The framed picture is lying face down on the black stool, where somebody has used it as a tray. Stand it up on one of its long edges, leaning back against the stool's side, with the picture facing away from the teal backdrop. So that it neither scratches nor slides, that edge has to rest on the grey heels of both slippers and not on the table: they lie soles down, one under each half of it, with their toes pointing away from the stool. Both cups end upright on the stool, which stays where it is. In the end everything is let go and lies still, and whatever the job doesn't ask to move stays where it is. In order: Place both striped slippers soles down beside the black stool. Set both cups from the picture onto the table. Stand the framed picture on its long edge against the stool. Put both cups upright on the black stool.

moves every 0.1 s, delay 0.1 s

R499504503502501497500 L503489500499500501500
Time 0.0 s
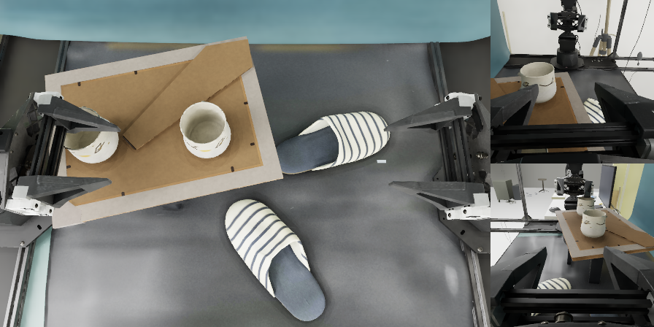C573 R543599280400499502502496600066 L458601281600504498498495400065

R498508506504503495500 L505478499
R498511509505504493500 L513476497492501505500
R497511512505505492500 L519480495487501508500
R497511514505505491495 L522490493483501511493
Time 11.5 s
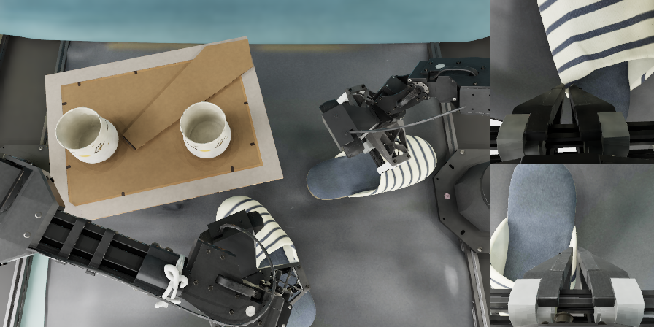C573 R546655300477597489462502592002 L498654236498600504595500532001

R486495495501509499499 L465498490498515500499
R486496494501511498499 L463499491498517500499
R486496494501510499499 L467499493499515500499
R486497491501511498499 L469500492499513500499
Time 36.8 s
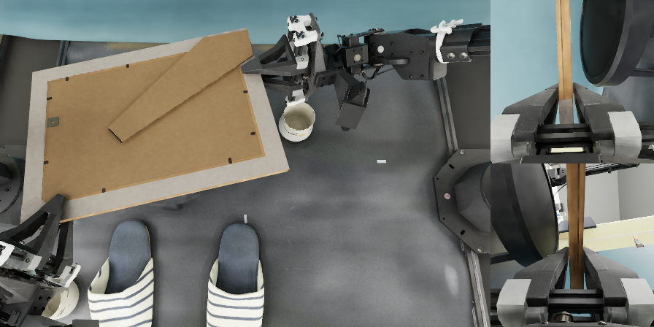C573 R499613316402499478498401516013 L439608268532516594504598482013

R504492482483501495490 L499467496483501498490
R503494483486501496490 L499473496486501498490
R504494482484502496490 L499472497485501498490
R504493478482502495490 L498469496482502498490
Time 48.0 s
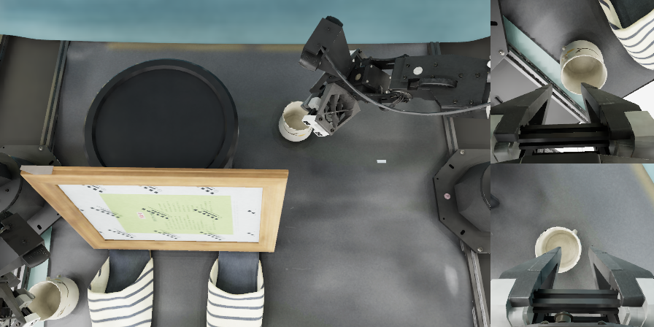C573 R528646324455584531552496586031 L407647238496600499576502435032

R502506505499502497500 L495505505504500501500
R502505503499502498500 L497502504
R503505502 L498501505
R503505502498502498500 L497500505
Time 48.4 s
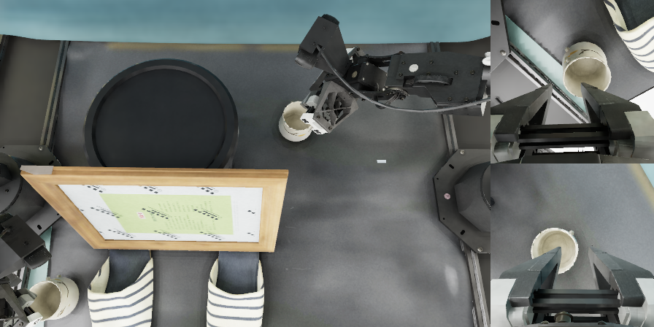C573 R529647325457584532552494585031 L407648238495600502576504435032

R502504502 L497500505
R502504501 L497500505
R501502500 L498500504
L499499502
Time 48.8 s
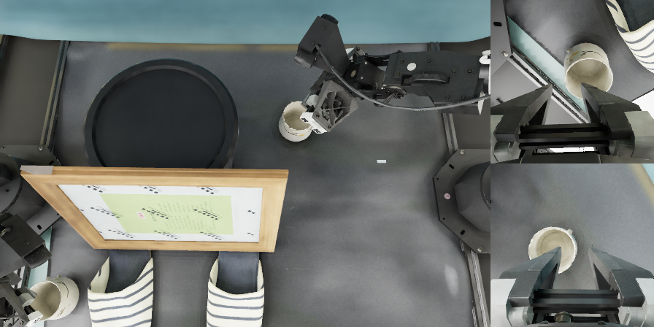C573 R529648326459585531553495585031 L406649239495600503576505435032

hold
hold
hold
hold
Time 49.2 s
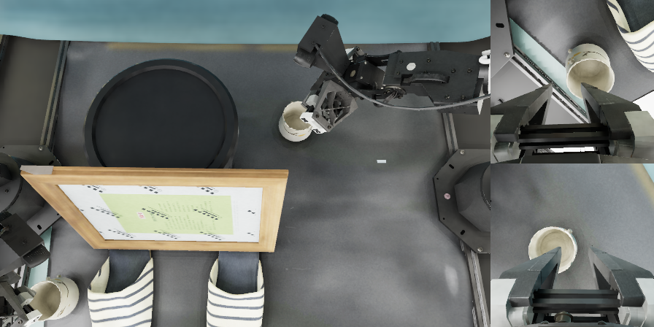C573 R529648326459586531553495585031 L406648239495600503576505435032

R499514501 L498513500
R499529501500500499500 L496526499501500501500
R501537500 L496532500
R503538499499499497500 L497532502502500501500
R504525498499499498469 L498521502501500500468
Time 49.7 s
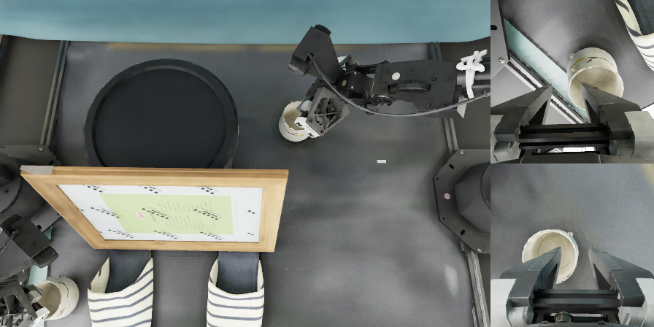C573 R528657326459586531553495584031 L405657240495600504576507435032

R504513498500499498469 L499510501501500500468
R505506499500500499483 L500503500500500500481
R505504498500500499494
R504504497499499499494
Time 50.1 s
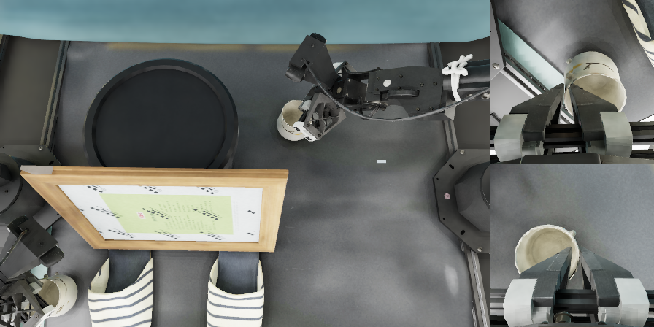C573 R528660327459586531553495584007 L405660240495600505576507435004

R504504497499499499494
R503492498 L501490499
R502479498500500500494 L501478498499500500497
R500468499 L502468495
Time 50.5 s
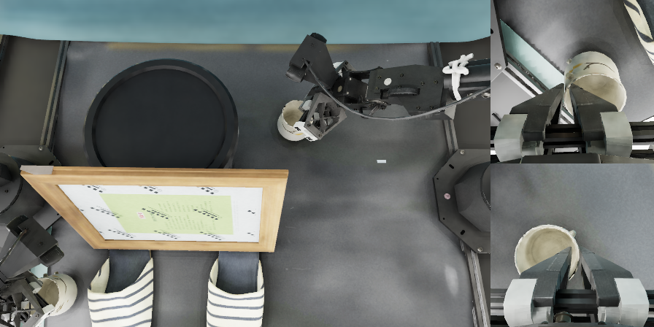C573 R529659326461587530553494585007 L404658241494600506576509435004

R495459501502500503494 L504464492496500498497
R494468501502500504494 L504475493497500498497
R495480500502499503494 L503485494
R496489499 L503492495
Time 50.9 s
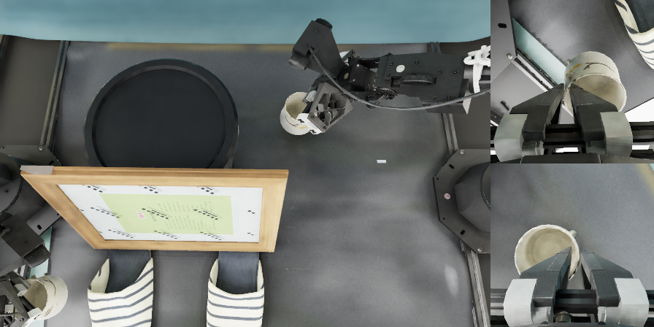C573 R529652327461587531554495584007 L405651240495600505576507435004

R496490499 L503493494
R496489499501499503494 L503494494
R496489499 L503494495
R497492500 L502496496
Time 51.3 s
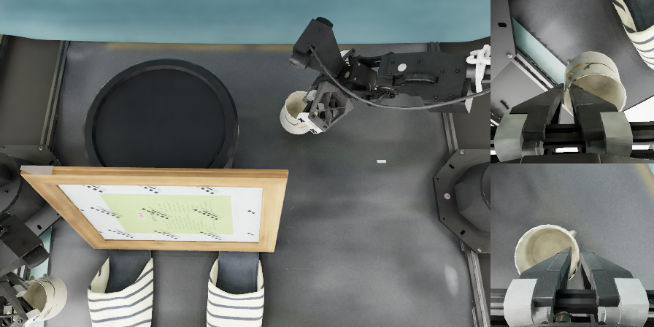C573 R528650327460586531554495584007 L405650239495600504576506435004

R498495500 L501498498
R499498500 L501499498
R499498500
hold
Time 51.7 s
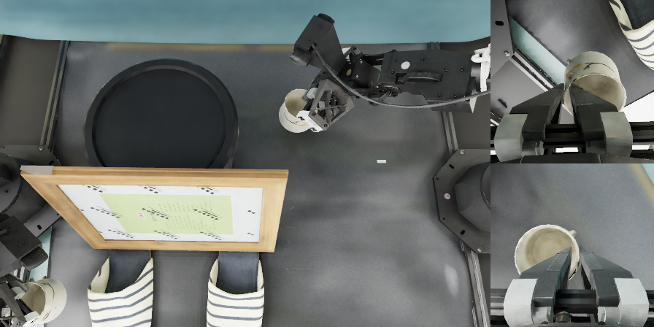C573 R528649327459586531553495584007 L406649239496600503576505435004

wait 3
R499495499 L505490501500498500497
R499491498 L510479502500496501497
R499486496 L515469504500494500497
R499484495 L518464505500492500497
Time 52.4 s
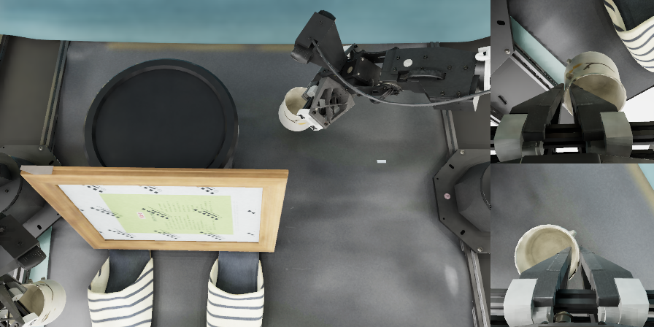C573 R528647327458585532554495584007 L407645239496600503577505437004

R499483494 L518463505500492500497
R496478493 L521455506500491500497
R495472493 L525448507500490500497
R491467492 L528443508500488500497
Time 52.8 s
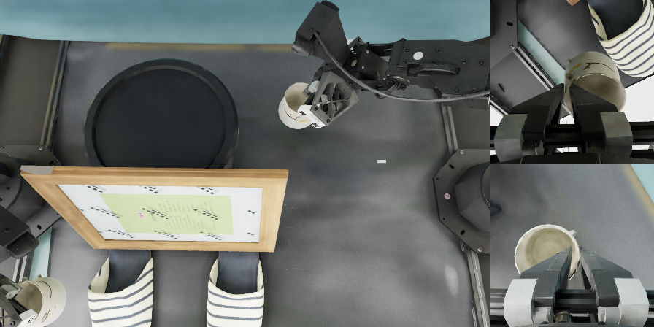C573 R527638325458585532554495584007 L415628240495600503584505446004

R490467493 L528442508500488500497
R488468492 L529443508500488501497
R486468492 L530444507500488501497
R486472492 L527453512500487501497
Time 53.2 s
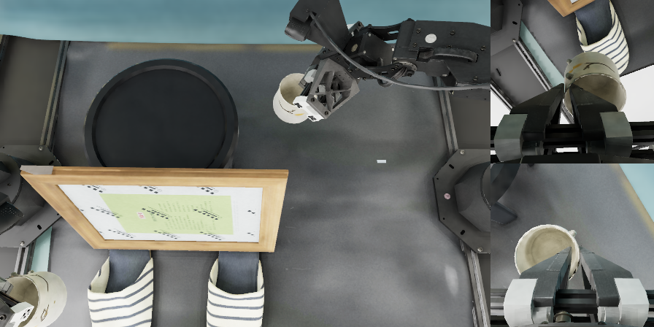C573 R523628323458585531553495585007 L424611241495600501591505458004

R487476493 L523461516500488500497
R487481493 L520466519500488500497
R486484494 L518470524500488500497
R484488494 L515473530501487501497
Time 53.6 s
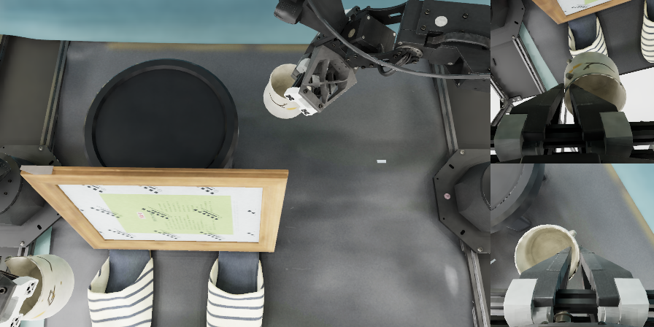C573 R519618321457585532553495585007 L432597246495600500596505472004

R483490494 L514476533501487501497
R481492494 L510480536500486500497
R480494493 L506483539500486500497
R479494493 L503485541500486500497
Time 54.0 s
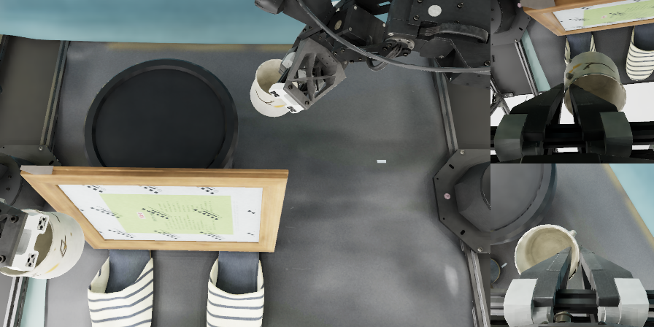C573 R513612319457585532553496585007 L437589257494600500599506487004

R478496494 L499487542500486500497
R476498493 L496489542500485500497
R476499494 L495492542500485500497
R476502493 L497494543500486499497
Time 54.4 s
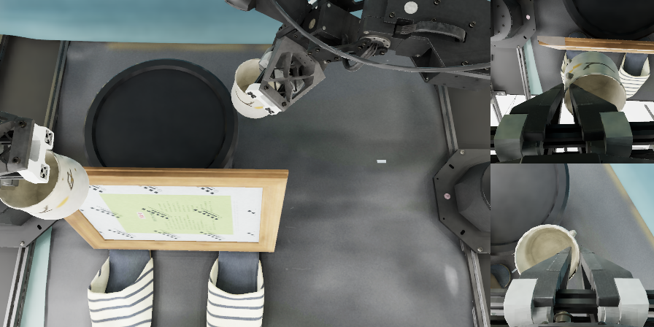C573 R506609316457585531553496585007 L438585271494600499600506505004

R476503493 L500497543500486499497
R476505493 L502498543500486499497
R475505494 L502507540500488500497
R475505495 L503518537500489500497
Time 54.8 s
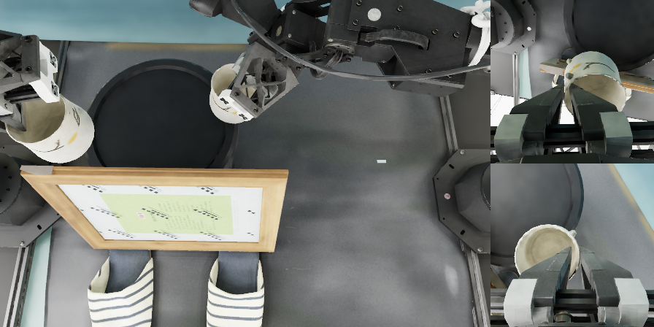C573 R496608314457585531553496585007 L438584287496600498597505524004

R475504496 L504525533500490501497
R476505496 L503534524500494501497
R477507496 L502540517500497501497
R477509496 L502543511
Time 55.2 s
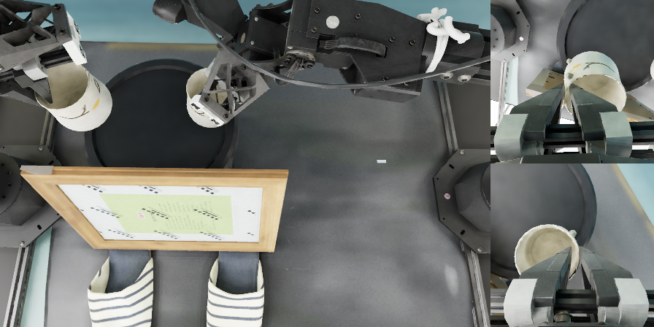C573 R489609313458585531553495585007 L440593295496600498595505532004

R484515497 L502543508
R490518498500500498494 L501544506
R493520500 L501542505500499501497
R496523499 L499539503
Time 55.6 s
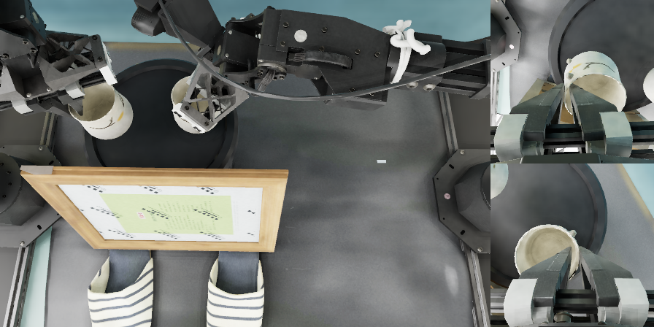C573 R484613312458585531553495585007 L441609298496600497595505532004

R498523500 L497537502500500502497
R501523500500500497494 L497528502
R502522499500500496494 L497520502499500503497
R502517500500501496516 L496511501499500502519
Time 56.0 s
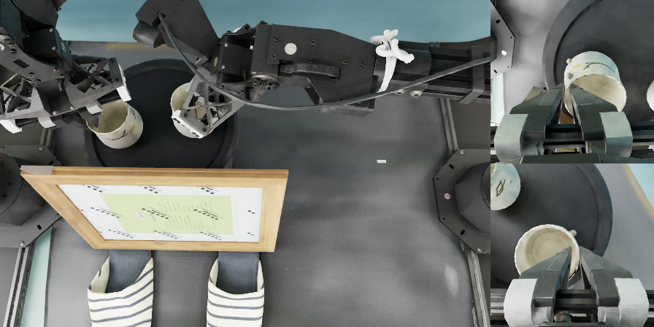C573 R483617312458585531553495585007 L441618298495600498594506532004

R502512500500501498516 L497507501499499502519
R501510499500501498513 L497505501500499501514
R502509499 L497504501
R502510499 L497504501
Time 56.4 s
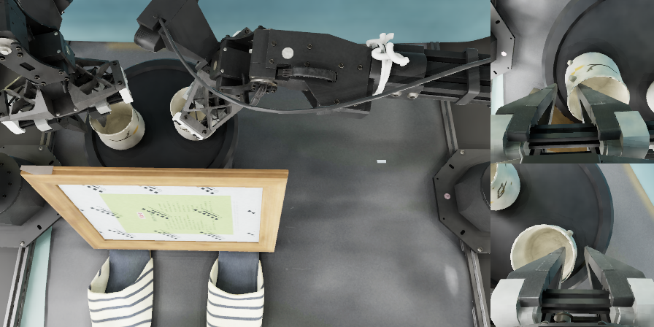C573 R483618312459586531553495585021 L441619298494600497594506532021

R502509499 L497504500
R502509499 L497503500
R502495498 L499490501
R503481498500500500500 L500479501
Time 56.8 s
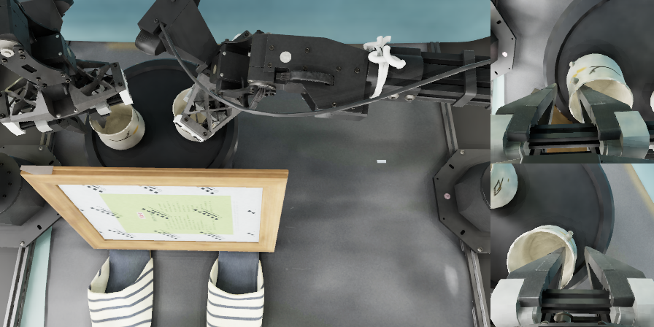C573 R484620312460586531553494584021 L440619298493600497594507533021

R507460498500499502507 L497460501500500498507
R510443497500499504507 L493447501501500497507
R519431498501499504519 L484442501501501497519
R527426499501500504515 L476442500501501498516
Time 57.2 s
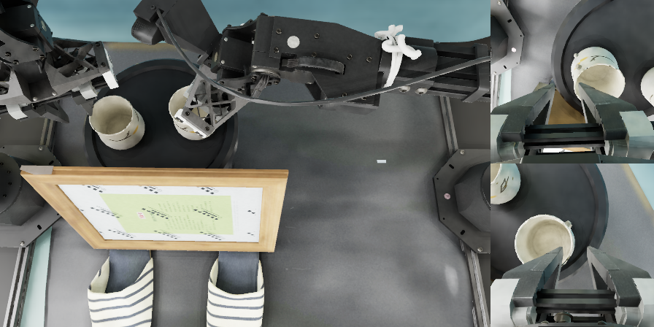C573 R486612311462587531553493584031 L439607298494600497594507533030

R526437499501500504516 L477453501500500499516
R522449500500500504509 L481463500500500499509
R513466501500500504505 L490478500500500499505
R507478502500500504500 L496488499
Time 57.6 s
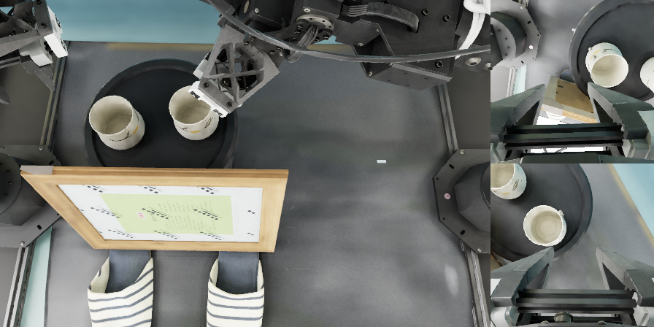C573 R494595310461587531553494585049 L431592299494600497594507533049

R504484502501500503500 L500495500
R503486502501500503500 L501496500
R503486502501500503500 L501496500
R503486503501500503500 L501496500
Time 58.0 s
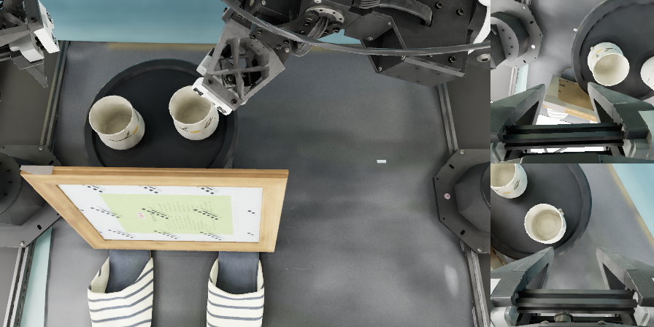C573 R494594310461587531553494585049 L431592299494600497594506533049

R502488502 L501497499
R501492502 L500498500
R501496502
R501499502
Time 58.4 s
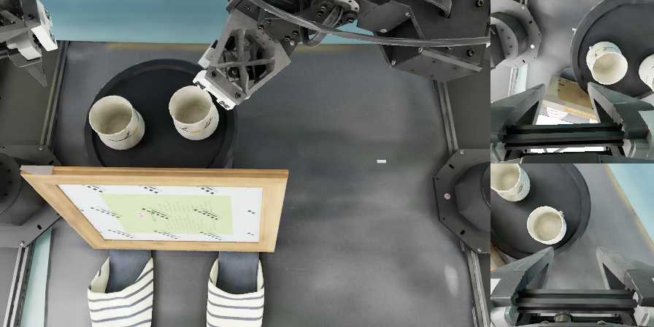C573 R494591310459586531553495585049 L431591299495600497594506533049

hold
hold
hold
hold
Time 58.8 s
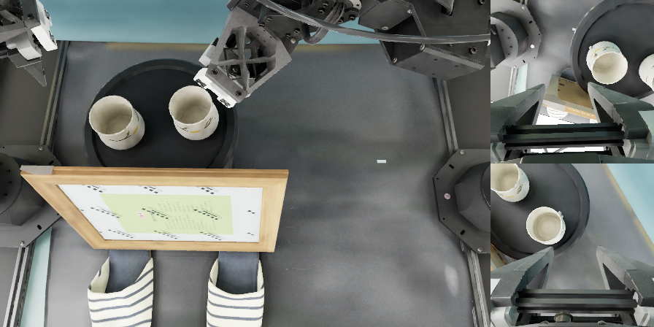C573 R495591310459586531553495585049 L431591299495600497594506532049

hold
hold
hold
hold
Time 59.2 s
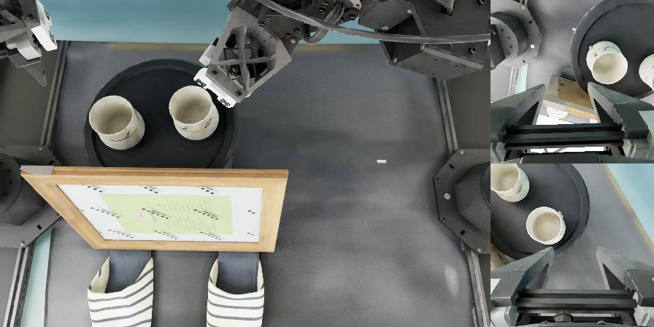C573 R495591310459586531553495585049 L431591299495600497594506532049

hold
hold
hold
hold
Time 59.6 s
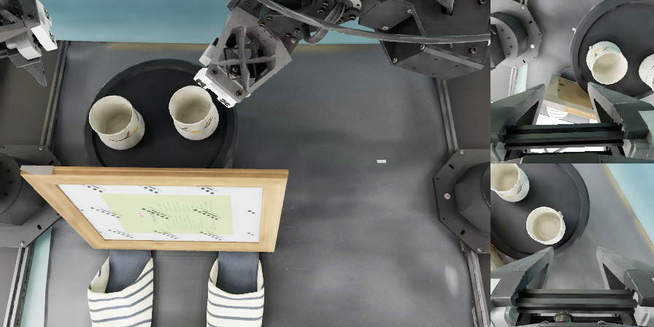C573 R495591310459586531553495585049 L431591299495600497594506533049

hold
hold
hold
hold
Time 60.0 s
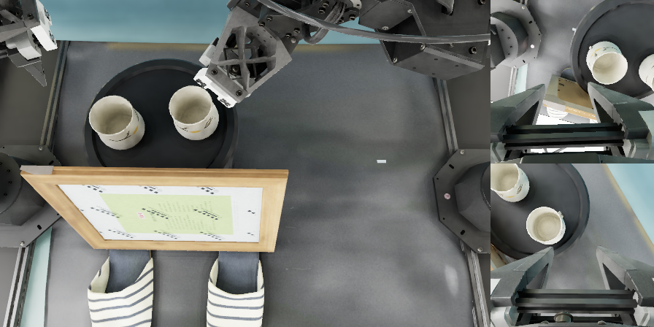C573 R495591310459586531553495585049 L431591299495600497594506533049

done
